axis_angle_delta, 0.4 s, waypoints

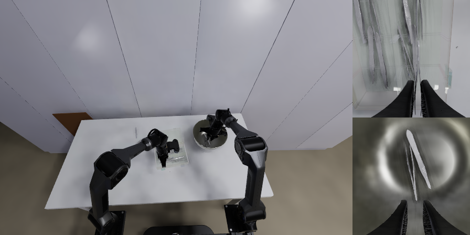R 411 -219 73, -3 17 -98, -13 -98 -17, 16. L 295 62 74, 0 1 -100, -99 -10 0, 6. Camera -85 -7 913, 62 -1 -78, -4 -100 -1

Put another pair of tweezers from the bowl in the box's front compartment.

right position: 0.0 0.3 -1.0; rotation: 0.24 0.17 0.96 7.0; gripper: 1.6
left position: -0.5 -0.9 -0.9; rotation: 0.35 0.14 0.93 2.0; gripper: 0.0
